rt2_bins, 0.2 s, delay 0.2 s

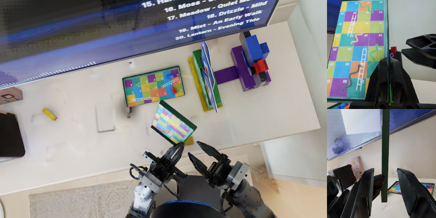R 186 -2 161, 61 71 35, 79 -55 -27, 30. L 196 36 144, 65 -55 52, -59 -80 -10, 2. Camera 156 -6 850, 18 12 -98, 3 -99 -12

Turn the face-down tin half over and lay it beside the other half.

0 128 129 128 128 128 128 158 131 140 115 159 153 114 255
